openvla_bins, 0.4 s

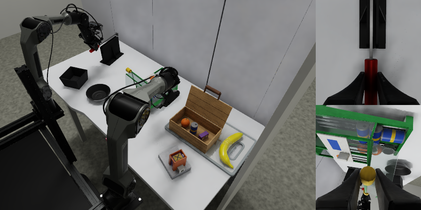R -24 -75 958, -25 9 96, -71 66 -25, 21. L -367 -333 1265, 12 48 87, 87 37 -32, 18. Camera 836, 0 -69 -73

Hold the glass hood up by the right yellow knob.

128 128 128 128 128 128 47 128 146 148 127 128 129 0
